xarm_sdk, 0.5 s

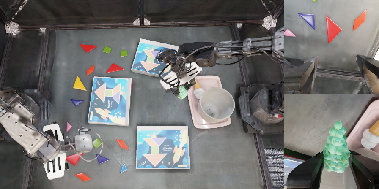R 57 -136 85, -16 -10 -98, 46 -89 2, 30. L -171 276 134, 1 2 -100, -98 -21 -1, 62. Camera -279 25 918, 37 -1 -93, -3 -100 0
right.set_servo_cartesian([57.1, -135.8, 85.3, 179.0, 11.1, 27.0])
right.set_gripper_position(407)
left.set_servo_cartesian([-171.0, 276.2, 133.9, -179.5, 0.9, -78.1])
left.set_gripper_position(850)

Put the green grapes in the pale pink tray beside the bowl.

right.set_servo_cartesian([99.9, -199.1, 90.6, 179.3, 10.9, 16.5])
right.set_gripper_position(258)
left.set_servo_cartesian([-171.2, 275.9, 134.1, -179.6, 0.9, -78.2])
